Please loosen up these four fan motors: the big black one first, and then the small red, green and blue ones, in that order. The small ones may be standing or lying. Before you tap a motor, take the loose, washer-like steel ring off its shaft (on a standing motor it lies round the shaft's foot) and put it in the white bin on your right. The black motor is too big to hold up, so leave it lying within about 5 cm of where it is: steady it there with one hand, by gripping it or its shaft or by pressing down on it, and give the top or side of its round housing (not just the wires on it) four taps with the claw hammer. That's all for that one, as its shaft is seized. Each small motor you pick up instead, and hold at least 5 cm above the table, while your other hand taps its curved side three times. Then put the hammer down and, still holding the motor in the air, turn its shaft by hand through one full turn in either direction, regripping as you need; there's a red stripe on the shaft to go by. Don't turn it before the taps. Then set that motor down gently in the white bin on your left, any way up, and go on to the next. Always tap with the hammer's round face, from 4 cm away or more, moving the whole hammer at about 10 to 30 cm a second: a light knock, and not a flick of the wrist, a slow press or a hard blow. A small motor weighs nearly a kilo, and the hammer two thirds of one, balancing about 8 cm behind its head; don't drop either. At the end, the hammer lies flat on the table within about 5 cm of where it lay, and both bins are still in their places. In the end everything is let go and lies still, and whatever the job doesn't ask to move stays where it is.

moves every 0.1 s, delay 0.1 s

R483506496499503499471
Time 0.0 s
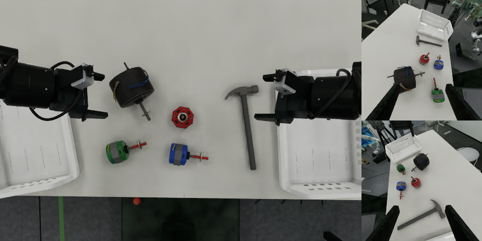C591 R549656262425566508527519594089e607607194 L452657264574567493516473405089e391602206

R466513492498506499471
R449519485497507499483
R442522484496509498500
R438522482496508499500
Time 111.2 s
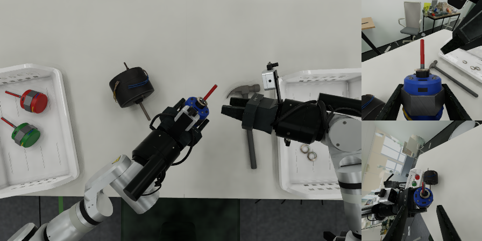C591 R528656257411537525544582536055e595626179 L509669255558552563575497434070e422637175

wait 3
R489506503499501501500
R478512507
R472514507
R472512508
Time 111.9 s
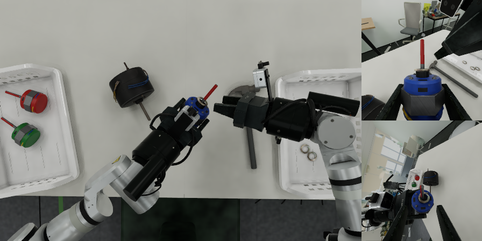C591 R522659259411537526544583535055e592627181 L509669255558552563575497434070e422637175

R475510506
R478508506
R488505503500500500463
R496501501500500500463
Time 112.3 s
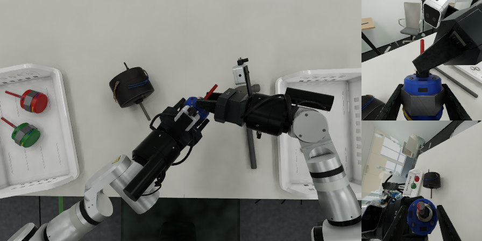C591 R513663262411537525544583535049e587630184 L509669255558552563575497434070e422637175

R501501501500500500476
R501501500500500500488
R501501500500500500488
R500501500500500500488
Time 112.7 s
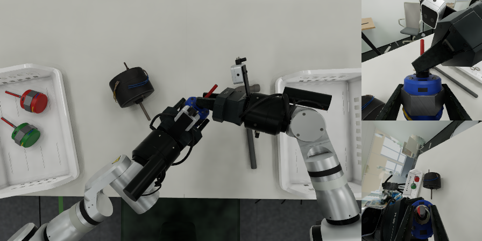C591 R512663262411537526544583535031e586630186 L509669255558552563575497434070e422637175

R509491510
R518483520
R525476530
R526474531
R536484526495503495490
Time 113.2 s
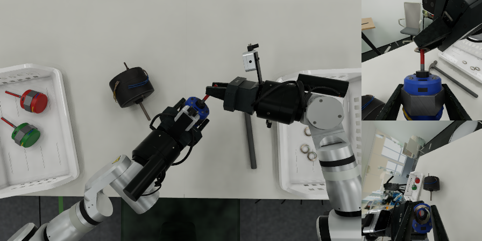C591 R519656269410536525543583535031e589626191 L509669255558552563575497434070e422637175

R545495519489506491490
R553511507485510488490
R556522498483513485490
R557531490482515484490 L496493504491502502490
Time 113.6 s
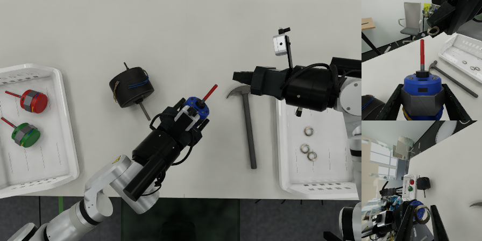C591 R537656275418552526556582513031e597619195 L509669255558552563575497434070e421636177

R555533487482516484490 L491487508482504503490
R555535485483518484490 L488477516481505503490
R555534485484519483490 L487477517480506503490
R555535483485520484490 L486478517479506503490
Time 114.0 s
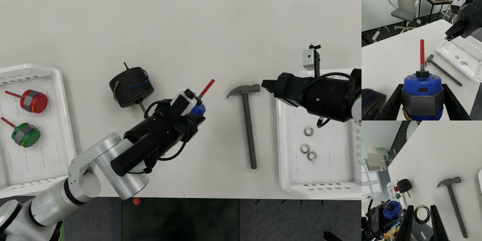C591 R559670270440575528571566476031e605612189 L506665256559568543571481432070e417632193

R555534484487521484490 L484479518479505504490
R555534484489522484490 L483479518478505504490
R553533485491523484490 L484478518476505504490
R550534484493522486490 L484477519475505504490
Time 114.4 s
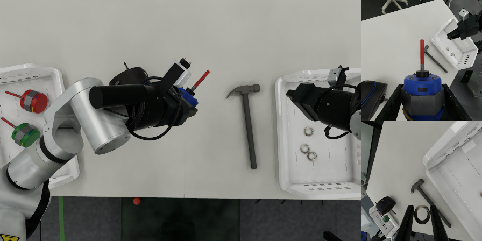C591 R582684263468591528569542441031e610609185 L500657261558581511566462436070e418621213

R547534485494520487490 L485475518475505503490
R541535486495519488490 L487478515478504502490
R533536489497516490490 L489481512480504502490
R521538491499510494490 L494489506488502501490
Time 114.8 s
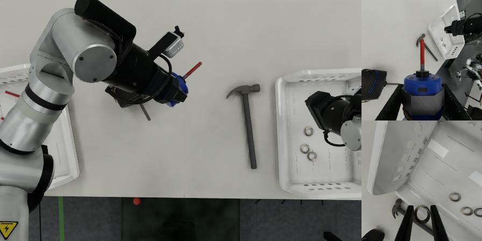C591 R600698258494596526555525420031e609611183 L494649267553582479564445446070e425609228

R511538495500506497490 L500494503497500500490
R503533498500503499490 Le494492503
R499529500 Le492490503
R498516501500500500520 L496499500
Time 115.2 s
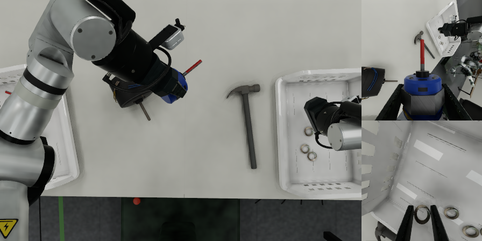C591 R605711256500597526549522416031e604616184 L494647268553581474564442449070e428605231

R498505501500500500520 L497500499
R500500502500500500514
hold
hold
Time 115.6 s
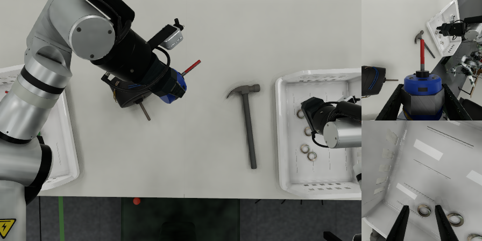C591 R605715256500597526549522416049e601618186 L494646268552581474564442449070e427603232

hold
hold
hold
hold
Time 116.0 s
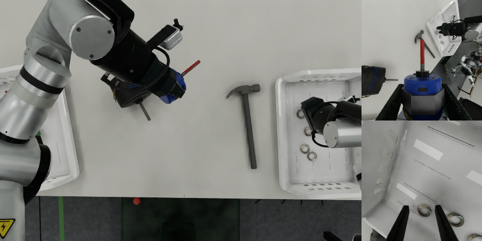C591 R605715256500597526549522416049e602618186 L493647268552581473564442449070e426603232

R500483500
R500467500
R490462500499490497500
R477465497496481494500
R459478497494471493500
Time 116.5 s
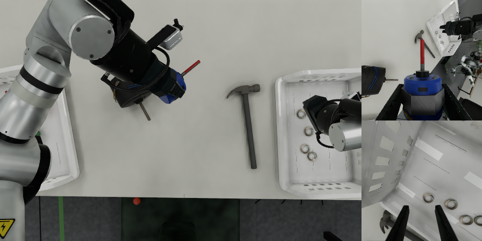C591 R601703256500597523557519420049e606613185 L493647268552581473564442449070e426603232

R448489498493465493500
R441497499493462494500
R439500500493461496500
R439501500493462497500
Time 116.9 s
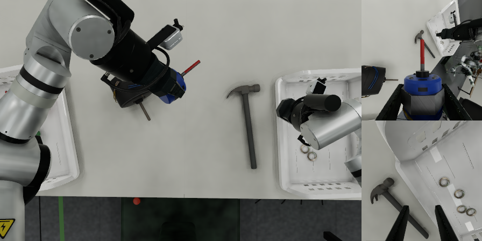C591 R580700254501599511591504458049e604612192 L493647268552581473564442449070e426603232

R439502500493463498500
R450502500494470499500
R460501501495476500500
R479500502498488500500e485506508
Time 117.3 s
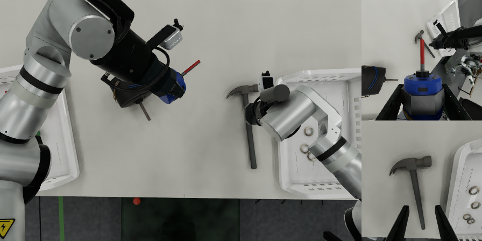C591 R559701253500600501600500506049e594616203 L493647268552581473564442449070e426603232

R492499502e494505500
hold
hold
hold
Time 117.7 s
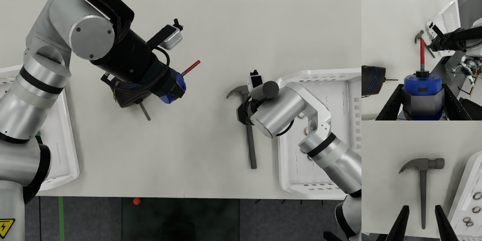C591 R555701254500600500599500512049e591617205 L493647268552581473564442449070e426603232

hold
R501513500
R502526501
R503533499
R501532498
R500528498
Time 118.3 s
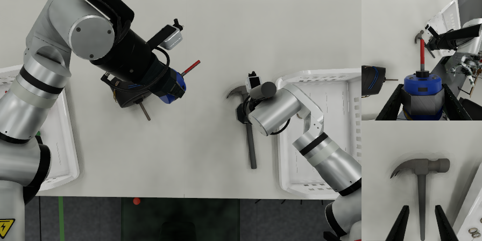C591 R556711254500600500599500512049e587620205 L493647268552581473564442449070e426603232

R499525498
R499514500500500500460
R499503501500500500460
R500499502500500500464
